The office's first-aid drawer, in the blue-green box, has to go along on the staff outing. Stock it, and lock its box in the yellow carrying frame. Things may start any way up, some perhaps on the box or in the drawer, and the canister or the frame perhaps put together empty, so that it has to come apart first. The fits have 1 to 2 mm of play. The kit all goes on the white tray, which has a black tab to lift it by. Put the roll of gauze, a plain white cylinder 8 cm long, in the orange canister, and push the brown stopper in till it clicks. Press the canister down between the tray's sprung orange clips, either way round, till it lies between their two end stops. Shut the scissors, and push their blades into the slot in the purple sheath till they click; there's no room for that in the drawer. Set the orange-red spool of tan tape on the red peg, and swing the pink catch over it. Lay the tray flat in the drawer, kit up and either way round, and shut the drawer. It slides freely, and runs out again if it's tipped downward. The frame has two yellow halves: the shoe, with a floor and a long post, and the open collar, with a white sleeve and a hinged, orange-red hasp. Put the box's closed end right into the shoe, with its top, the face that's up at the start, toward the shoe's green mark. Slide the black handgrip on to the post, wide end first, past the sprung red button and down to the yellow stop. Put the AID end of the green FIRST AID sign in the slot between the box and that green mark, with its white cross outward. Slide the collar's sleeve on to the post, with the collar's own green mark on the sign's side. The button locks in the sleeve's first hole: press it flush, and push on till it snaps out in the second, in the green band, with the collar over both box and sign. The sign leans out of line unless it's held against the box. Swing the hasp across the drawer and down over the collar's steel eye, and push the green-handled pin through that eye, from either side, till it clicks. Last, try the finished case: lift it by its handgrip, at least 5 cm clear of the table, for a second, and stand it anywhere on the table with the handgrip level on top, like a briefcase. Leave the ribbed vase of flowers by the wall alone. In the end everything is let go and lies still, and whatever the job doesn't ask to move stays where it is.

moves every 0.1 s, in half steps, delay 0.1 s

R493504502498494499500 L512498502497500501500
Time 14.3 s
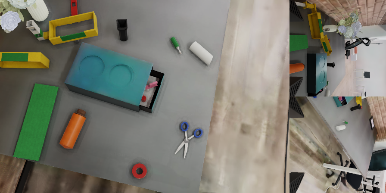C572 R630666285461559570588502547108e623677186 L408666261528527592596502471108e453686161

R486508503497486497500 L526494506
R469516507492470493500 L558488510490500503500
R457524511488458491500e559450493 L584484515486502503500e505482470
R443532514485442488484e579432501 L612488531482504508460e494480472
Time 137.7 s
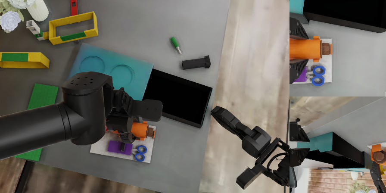C572 R555717311437534570478406526013e653641229 L491716296517598497482500402043e419616256

L501512498498500499514
L500502500499500497508
L500500500500500500506
hold
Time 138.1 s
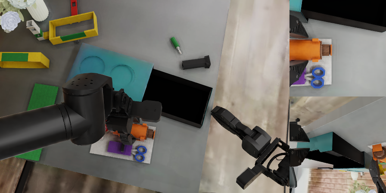C572 R555717311437534570478406526013e653641229 L491719296518598497482500402050e419617256

hold
hold
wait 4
L498488499
L496476500
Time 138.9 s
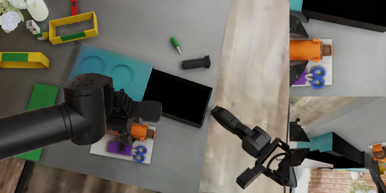C572 R555717311437534570478406526013e653641229 L491719296517598496482500402050e419617256

L490448505
L489424506503502499500
L490430503503528499500
L491448495501552498500
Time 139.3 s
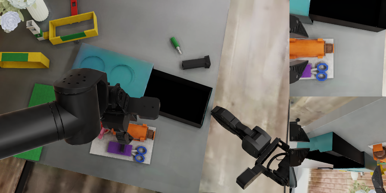C572 R555717311437534570478406526013e653641229 L490708295517598495477499403050e417612254

L485478488500562500500
L483494489500568500500
L484500485500570500480
L486502486500570500480
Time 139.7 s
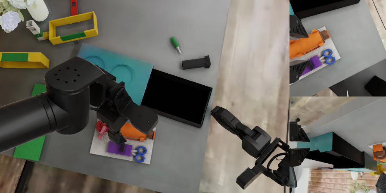C572 R555717311437534570478406526013e653641229 L488703292514598487434499425048e417609254

L487502484498570499485
L486502486498570499495
L487500489500570500500
L490500487501570498500
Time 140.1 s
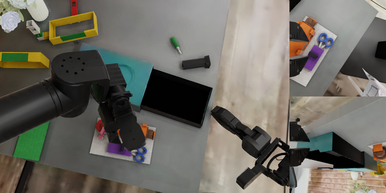C572 R555717311437534570478406526013e653641229 L485704287505598480405499470031e422611258

L491500490501560498500
L492500493500550500500
L494498498500534500500
L497498501500520500500
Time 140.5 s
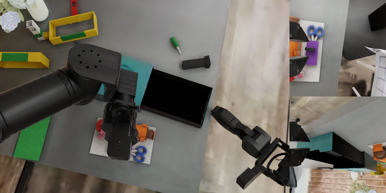C572 R555717311437534570478406526013e653641229 L484704284498598479401500512031e428612262

L497500503500508500500
hold
L499500504
L499500504
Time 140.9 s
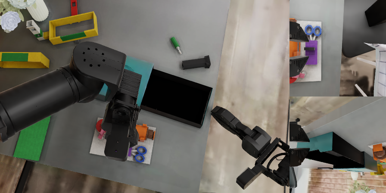C572 R555717311437534570478406526013e653641229 L484704284496598479402500518031e429613263

L499500504
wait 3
L499512497
L500524496
L500542489
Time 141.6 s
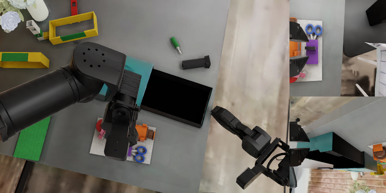C572 R555717311437534570478406526013e653641229 L483705284496598480402500518031e429614263

L499554487
L499546485
L499536487
L499518491500500500469
